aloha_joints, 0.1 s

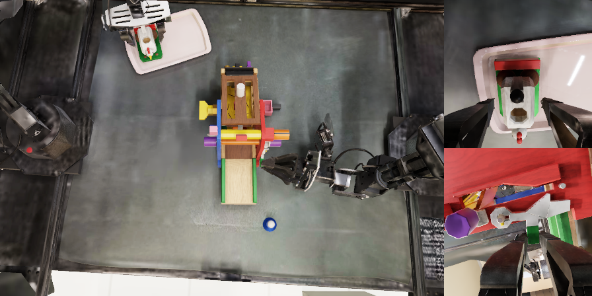R joints 27 29 58 -142 83 -80, -57 -64 78, 19 98 -7, -22 -3 -97, 10. L joints 52 11 26 1 53 -57, 269 255 40, 0 1 -100, 26 -96 -1, 62. Camera -225 26 863, 25 2 -97, 5 -100 0
[0.913, 0.184, 0.450, 0.025, 0.930, -0.990, 0.99, 0.480, 0.502, 1.009, -2.473, 1.440, -1.400, 0.16]

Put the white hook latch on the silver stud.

[0.938, 0.184, 0.447, 0.018, 0.925, -0.996, 1.00, 0.484, 0.503, 1.012, -2.477, 1.432, -1.416, 0.08]
